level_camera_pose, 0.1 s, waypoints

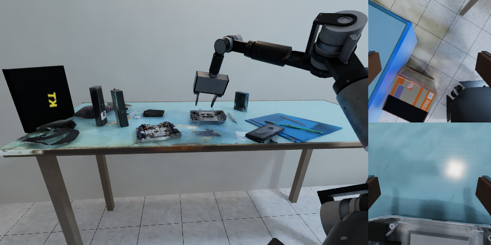R 101 234 850, -14 89 43, 99 13 5, 73. L -619 73 76, -17 95 26, 83 -1 56, 74. Base. Head -36 22. Camera 291, 0 37 93, 100 0 0
R525558462486589543599513505073 L345518269483595526583499556074 B500500500 E500500

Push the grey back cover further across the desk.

R526559463487589543599513502074 E501500
